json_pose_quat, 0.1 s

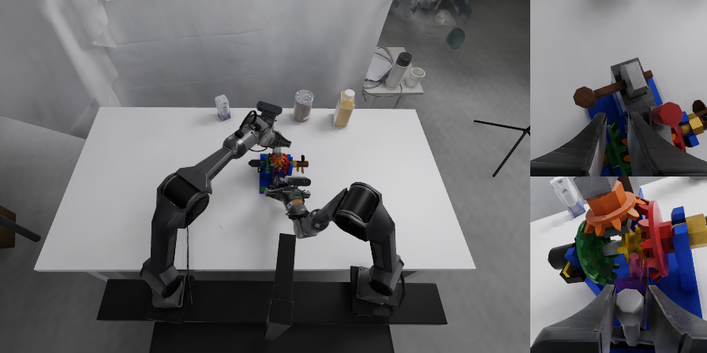R 339 -39 70, 90 26 -34, 13 -92 -36, 23. L 435 -1 172, 51 -21 -83, -38 -92 -1, 14. Camera -173 38 927, 52 -2 -85, -1 -100 2
{"right": {"position": [0.339, -0.039, 0.070], "rotation": [0.191, -0.816, 0.044, -0.543], "gripper": 0.023}, "left": {"position": [0.435, -0.001, 0.172], "rotation": [0.053, 0.939, -0.188, 0.284], "gripper": 0.014}}

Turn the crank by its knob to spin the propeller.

{"right": {"position": [0.340, -0.037, 0.072], "rotation": [0.192, -0.815, 0.043, -0.545]}, "left": {"position": [0.440, -0.020, 0.177], "rotation": [0.058, 0.935, -0.192, 0.294], "gripper": 0.013}}
